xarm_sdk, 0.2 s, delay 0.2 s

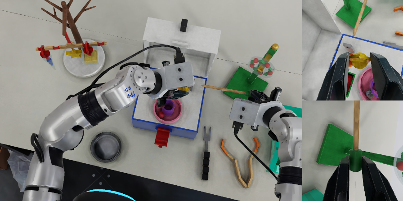R 393 -246 129, 66 32 -69, 73 -2 69, 13. L 369 -77 173, 30 -64 -70, -95 -29 -14, 26. Camera 74 -52 946, 30 6 -95, 18 -98 0
right.set_servo_cartesian([392.6, -246.4, 129.2, 134.9, -14.0, 102.2])
right.set_gripper_position(137)
left.set_servo_cartesian([369.1, -76.7, 172.9, -168.8, -44.2, -80.5])
left.set_gripper_position(274)

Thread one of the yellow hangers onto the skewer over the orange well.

right.set_servo_cartesian([392.9, -235.2, 131.7, 134.9, -13.8, 101.5])
right.set_gripper_position(0)
left.set_servo_cartesian([388.0, -76.9, 156.0, -167.8, -45.9, -83.1])
left.set_gripper_position(0)
